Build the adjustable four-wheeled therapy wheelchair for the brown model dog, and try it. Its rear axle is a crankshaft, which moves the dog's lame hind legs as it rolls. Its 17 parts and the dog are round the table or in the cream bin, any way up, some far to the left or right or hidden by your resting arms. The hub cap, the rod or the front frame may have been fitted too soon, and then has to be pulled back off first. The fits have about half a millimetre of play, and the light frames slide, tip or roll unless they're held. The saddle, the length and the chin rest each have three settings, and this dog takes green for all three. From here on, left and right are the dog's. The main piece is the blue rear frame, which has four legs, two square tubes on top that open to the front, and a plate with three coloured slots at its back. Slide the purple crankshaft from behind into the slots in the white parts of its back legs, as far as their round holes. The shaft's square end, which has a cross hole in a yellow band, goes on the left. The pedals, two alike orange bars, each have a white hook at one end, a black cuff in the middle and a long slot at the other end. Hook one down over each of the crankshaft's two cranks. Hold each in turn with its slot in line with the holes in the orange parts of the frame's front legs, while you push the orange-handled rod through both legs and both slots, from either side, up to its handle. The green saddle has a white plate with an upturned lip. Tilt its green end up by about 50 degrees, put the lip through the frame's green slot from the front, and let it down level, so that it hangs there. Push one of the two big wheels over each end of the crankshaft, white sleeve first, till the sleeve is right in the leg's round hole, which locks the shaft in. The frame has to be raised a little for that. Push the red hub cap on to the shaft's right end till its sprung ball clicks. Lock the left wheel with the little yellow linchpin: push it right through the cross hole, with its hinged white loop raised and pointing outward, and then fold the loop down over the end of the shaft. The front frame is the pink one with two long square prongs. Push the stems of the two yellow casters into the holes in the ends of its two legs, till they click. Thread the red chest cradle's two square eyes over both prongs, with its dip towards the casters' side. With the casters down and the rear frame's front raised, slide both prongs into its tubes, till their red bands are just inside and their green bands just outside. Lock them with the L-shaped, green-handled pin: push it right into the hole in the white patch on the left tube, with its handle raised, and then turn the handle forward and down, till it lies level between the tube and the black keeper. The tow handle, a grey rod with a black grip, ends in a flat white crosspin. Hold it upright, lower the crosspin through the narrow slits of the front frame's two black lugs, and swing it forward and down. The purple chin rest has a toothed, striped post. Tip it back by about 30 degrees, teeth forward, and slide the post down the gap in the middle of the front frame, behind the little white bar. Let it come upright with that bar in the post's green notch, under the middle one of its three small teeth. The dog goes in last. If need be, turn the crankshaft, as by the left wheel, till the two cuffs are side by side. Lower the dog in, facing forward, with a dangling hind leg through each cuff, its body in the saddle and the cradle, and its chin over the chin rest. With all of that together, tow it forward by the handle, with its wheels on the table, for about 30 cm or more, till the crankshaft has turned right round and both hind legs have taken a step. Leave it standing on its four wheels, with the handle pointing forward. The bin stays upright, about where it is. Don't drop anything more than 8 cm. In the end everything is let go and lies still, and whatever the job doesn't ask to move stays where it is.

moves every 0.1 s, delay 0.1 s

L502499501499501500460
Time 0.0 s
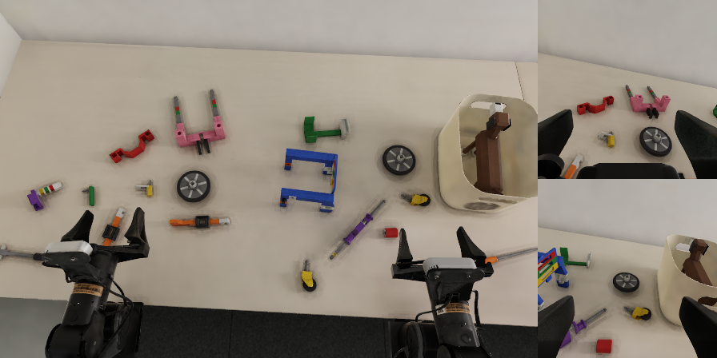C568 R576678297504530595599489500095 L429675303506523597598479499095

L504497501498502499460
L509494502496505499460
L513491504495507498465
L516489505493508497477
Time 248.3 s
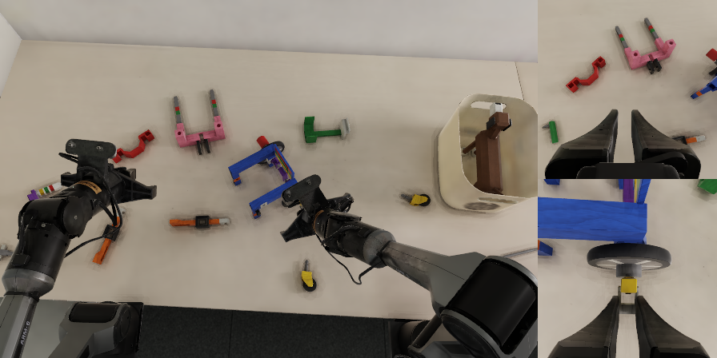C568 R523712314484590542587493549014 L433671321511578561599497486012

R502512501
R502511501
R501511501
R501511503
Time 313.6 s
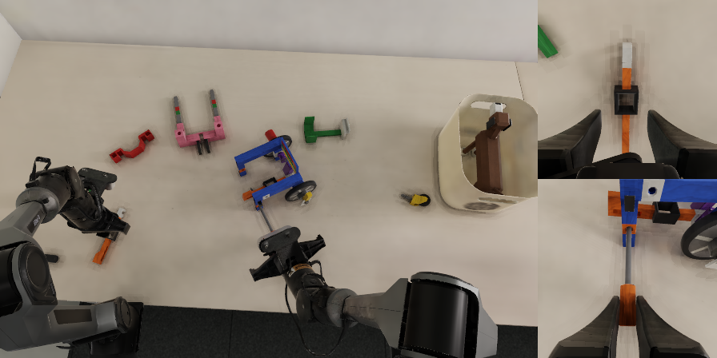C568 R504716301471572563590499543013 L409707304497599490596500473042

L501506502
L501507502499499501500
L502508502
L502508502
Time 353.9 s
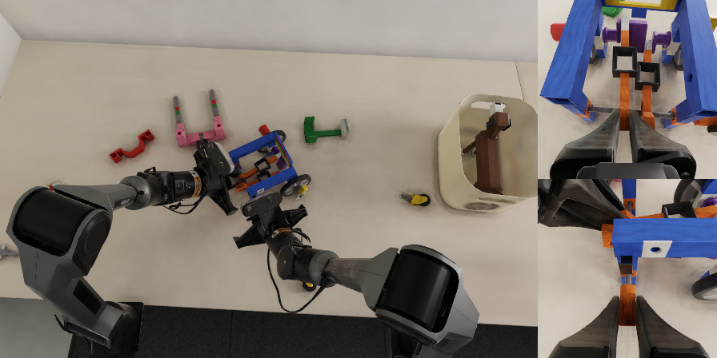C568 R495716316469573561590502544013 L481709334561571535552497414008

R497500511 L508499493500503498492
R497500511 L508499493500504499492
R497499511501501502490 L508499493500504499492
R497497511499501505490 L507499493499503498492
R497496510498501507490 L508499493500503498492
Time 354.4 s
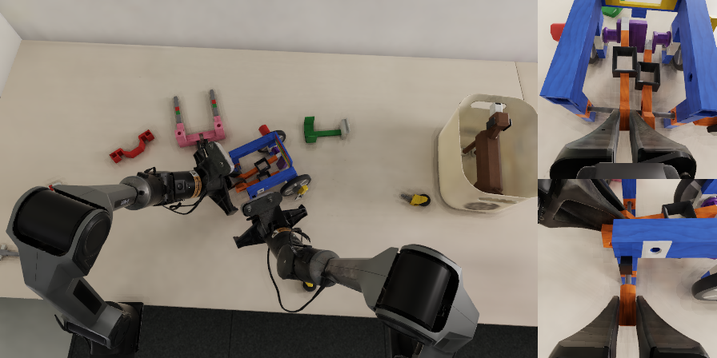C568 R495716317468573560590504544013 L481709334561571535552498415008

R497495510498500508490 L508499493500503498492
R498494508500501503490 L507499493500503498492
R498494506503501497490 L507499493500504499492
R498494505506501492490 L506499494500504499492
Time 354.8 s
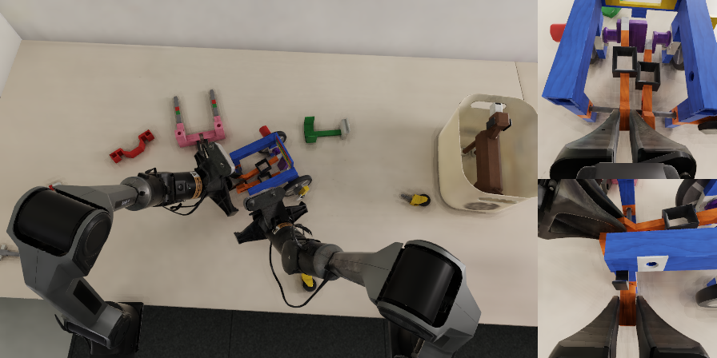C568 R495715318465573559590507544013 L482709333562571534551497414008

R498494505508501489490 L504499497
R498494507506501495490 L503499498
R498494508503501501490 L503499498
R496494507501501504490 L503499499
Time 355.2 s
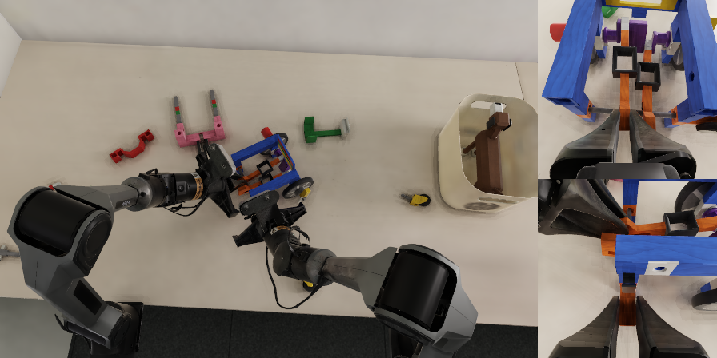C568 R496715318471574561590498544013 L483709332562571533551496414008

R496494507501501503490 L503499499
R497494507 L503499499
R497494507 L503499499
R497494507 L503499499
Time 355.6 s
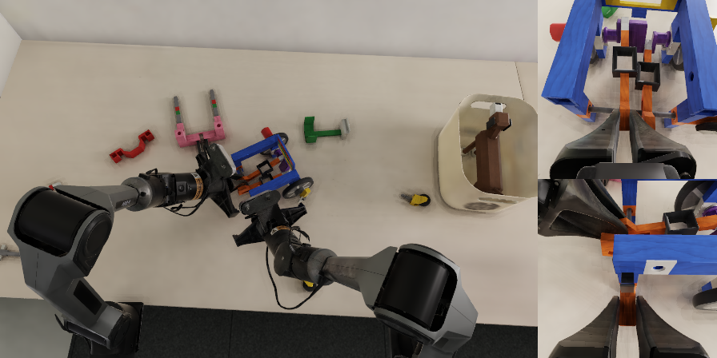C568 R496715318471574561590500543013 L483709332562571533551496414008

R497494507 L503499499
R497494507 L503499499
R497494507 L503499499
R497493508504500498490 L502499499
R497492508505500495490 L503499499
R496491508502500502490 L503499499
R496490508498501510490 L503499499
R496491508500501508490 L502499499
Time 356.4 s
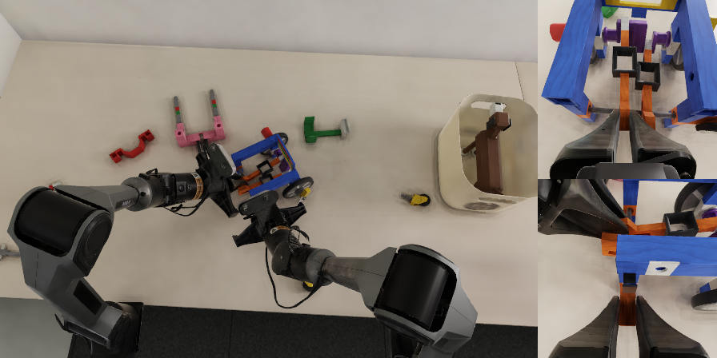C568 R496715317471574560590500544013 L483709332562571533551496414008

R496491508502501502490 L503499499
R496491508504500499490 L503499499
R496490508504500499490 L503499499
R496491508504501501490 L502499499
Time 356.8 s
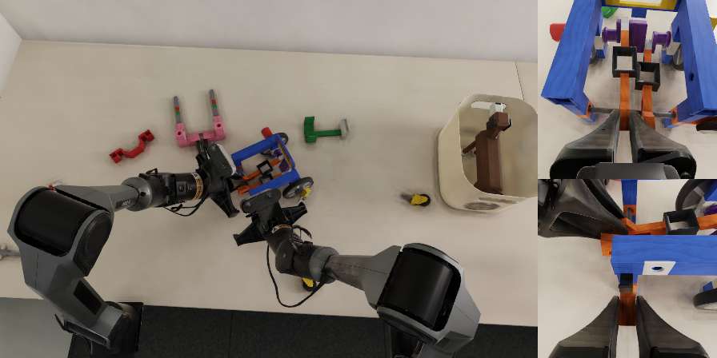C568 R496715317470575559590501544013 L483709332562571533551496414008

R496491508504501501490 L502499499
R496491508504501501490 L503499499
R496491508504501501490 L503499499
R496491508503501501490 L502499499
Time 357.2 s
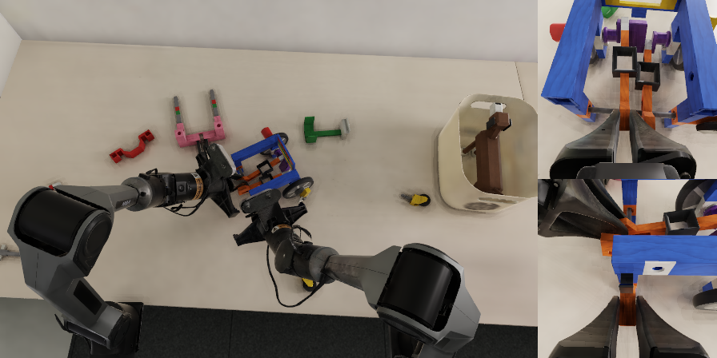C568 R496715317470575560590501544013 L483709332562571533551496414008

R496492508503501502490 L502499499
R496492507503501502490 L502499499
R496492507503501502490 L502499499
R498494506 L502499499
